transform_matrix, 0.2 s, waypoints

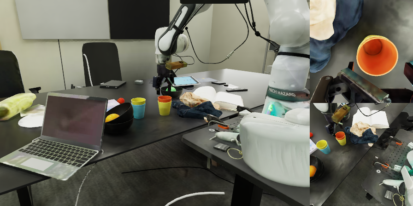R 560 140 128, 0 -2 -100, -21 98 -2, 88. Camera -333 775 418, 80 -51 -30, -54 -84 0
matrix: -0.977 -0.214 0.005 0.560 -0.214 0.977 -0.022 0.140 0.000 -0.023 -1.000 0.128; gripper: 0.088

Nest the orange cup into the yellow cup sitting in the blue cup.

matrix: -0.973 -0.230 0.000 0.551 -0.230 0.973 0.001 0.139 -0.001 0.001 -1.000 0.134; gripper: 0.089
